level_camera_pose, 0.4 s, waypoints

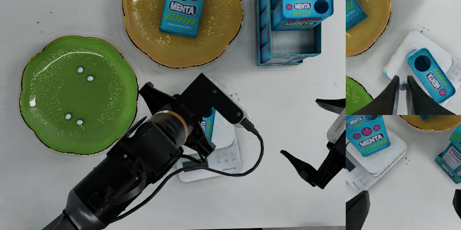R 213 647 -23, -53 77 35, 56 2 83, 99. L 10 644 11, 22 95 22, 72 0 -70, 7. Camera 805, -2 100 0, 100 2 0
R553662244447577535556502583099 L502661253522595522572500430007

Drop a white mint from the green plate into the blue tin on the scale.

R553662244447577535556502583100 L508661251526594523566500425004
